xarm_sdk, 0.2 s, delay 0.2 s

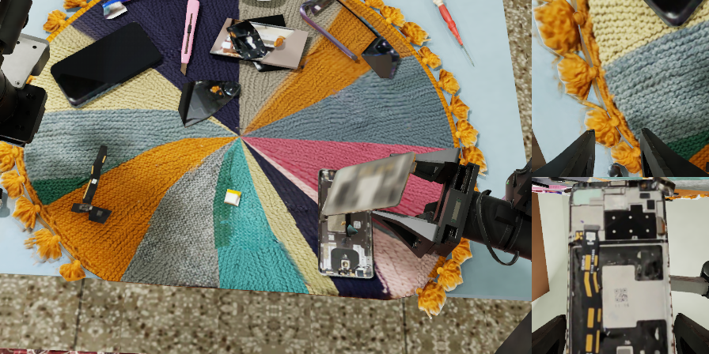R 300 -273 125, 40 91 -10, -92 39 -6, 70. L 411 179 63, 18 -5 -98, -29 -96 -1, 29. Camera -1 -1 861, 39 -15 -91, -6 -99 14
right.set_servo_cartesian([300.2, -273.1, 125.2, -148.2, 83.1, -81.6])
right.set_gripper_position(662)
left.set_servo_cartesian([411.0, 178.8, 62.9, -179.6, -10.6, -16.6])
left.set_gripper_position(272)

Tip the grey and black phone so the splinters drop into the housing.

right.set_servo_cartesian([273.5, -242.9, 156.8, -129.7, 65.5, -56.4])
right.set_gripper_position(557)
left.set_servo_cartesian([411.0, 178.8, 63.1, -179.6, -10.6, -16.6])
left.set_gripper_position(270)
